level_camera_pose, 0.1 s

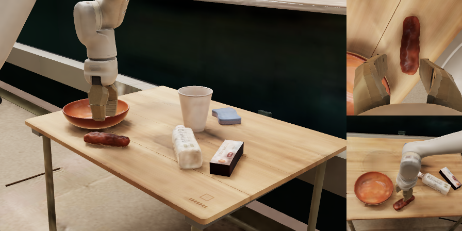R -192 429 1207, 0 100 -2, -26 -2 -97, 99. Camera 513, 0 34 94, 100 0 0
R452607552500600498474498403099

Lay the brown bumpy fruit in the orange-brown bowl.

R453609550500600498474498403100
